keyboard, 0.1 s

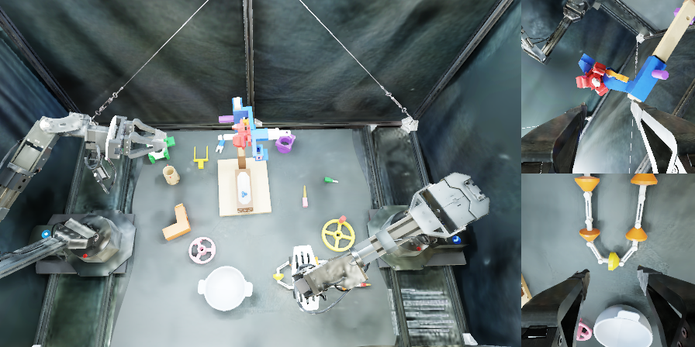R 114 930 130, -3 98 19, 8 19 -98, 46. L -216 649 388, 93 37 5, -26 54 80, 44. Camera 1043, 1 90 43, 100 -2 0

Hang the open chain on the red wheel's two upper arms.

R> d1 f5 s4 k2
